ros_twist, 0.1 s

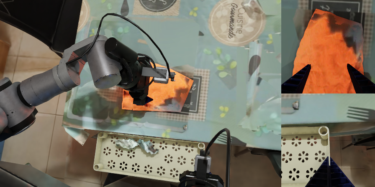R 172 -189 -31, 52 15 -84, 27 -96 -1, 2. L 350 47 18, 9 -33 -94, -96 -28 0, 84. Camera 220 -149 858, 11 26 -96, 37 -90 -20

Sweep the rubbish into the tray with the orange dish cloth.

right_twist: {linear: {x: 0.000, y: 0.000, z: 0.000}, angular: {x: 0.00, y: 0.00, z: 0.00}}
right_gripper: {position: 0.000}
left_twist: {linear: {x: 0.013, y: -0.059, z: 0.006}, angular: {x: -0.02, y: 0.00, z: -0.04}}
left_gripper: {position: 0.083}
